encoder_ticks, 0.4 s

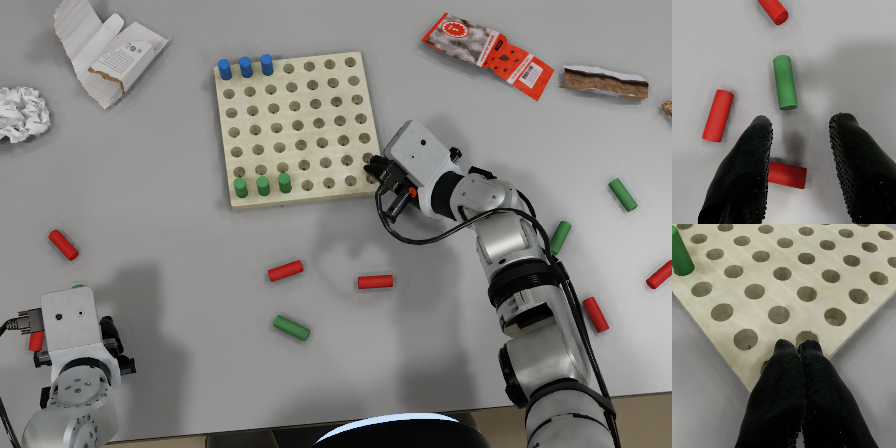R joints -33 -16 13 50 4 8 40, 407 -61 23, 59 64 -49, 74 -67 1, 0. L joints 14 41 9 -28 -55 65 26, 248 271 43, 68 15 -72, 10 -99 -11, 29. Camera 7 31 963, 34 -4 -94, -11 -99 0
1674,1871,2194,2619,2090,2136,2501,0,2208,2511,2151,1728,1423,2789,2344,29

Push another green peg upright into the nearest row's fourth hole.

1683,1869,2198,2619,2086,2147,2500,0,2209,2456,2232,1740,1348,2813,2385,30
